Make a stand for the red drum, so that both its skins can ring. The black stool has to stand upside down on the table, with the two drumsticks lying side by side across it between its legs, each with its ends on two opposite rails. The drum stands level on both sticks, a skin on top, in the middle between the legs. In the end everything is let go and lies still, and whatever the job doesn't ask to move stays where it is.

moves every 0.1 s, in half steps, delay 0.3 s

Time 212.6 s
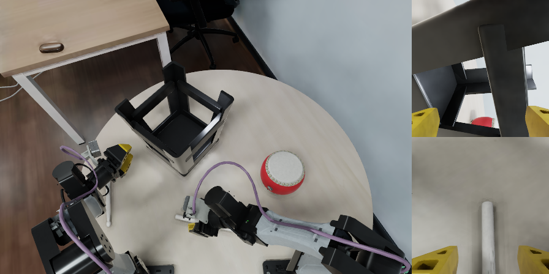C560 R483711298429569516521500598043 L436688345561514578524403498061

L449564490471490579495
L449564480467494578500
L447562470463498577500
L446560464458502576500
L443556459456506574500
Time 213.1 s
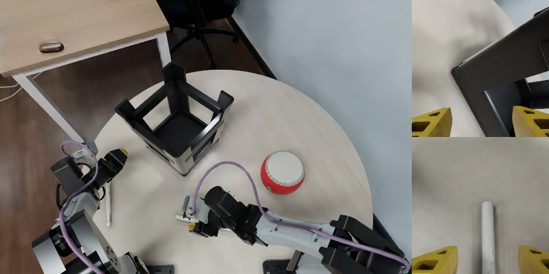C560 R483711298429569516521500598043 L426697346537543582564424511044

L440554455454508573500
L441552453452510567500
L443548452452510563500
L451542459457510552500
L459540461461510541500
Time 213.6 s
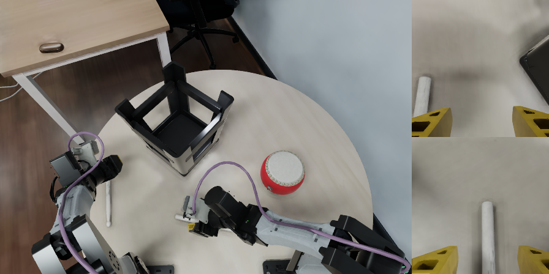C560 R483711298429569516521500598043 L415704342511571570590464523044

L471538469469508529500
L481534475473506520500
L491528484482504510500
L496522489487504505500
L500520492490504502500
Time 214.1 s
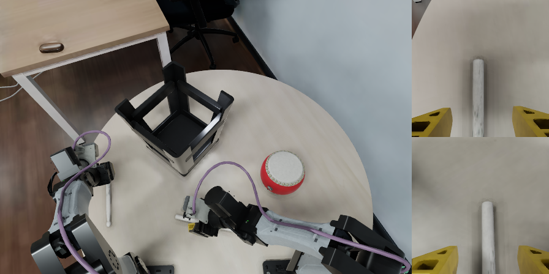C560 R483711298429569516521500598043 L406708337491583555597496523044

L503518493492502500500
L503518493491502498500
L503518495493502497500
L503516495493502497500
L502510498
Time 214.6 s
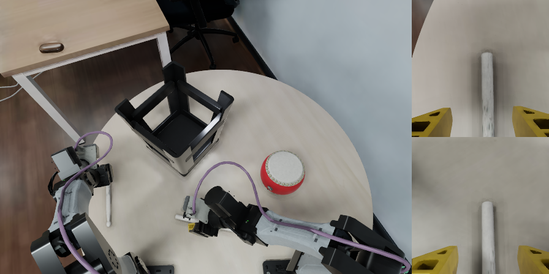C560 R483711298429569516521500598043 L405709335488585552598501522044

L502504498
hold
hold
hold
R502522502 L502522502
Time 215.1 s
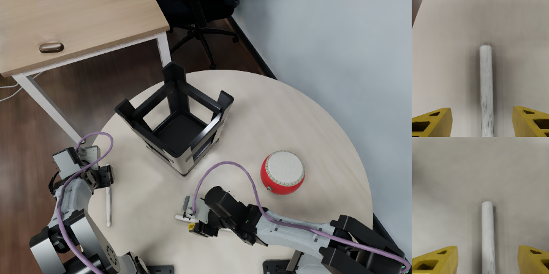C560 R483711298429569516521500598043 L405711335489586549598501521044

R503546504 L505544503
R502564502502500498493 L505562503502502500493
R502570502502500498493 L508572498500502498493
R497548507505500503495 L504560499502500500494
R492530510506500507500 L501542504
R490516510508500509500 L499526504507500503500
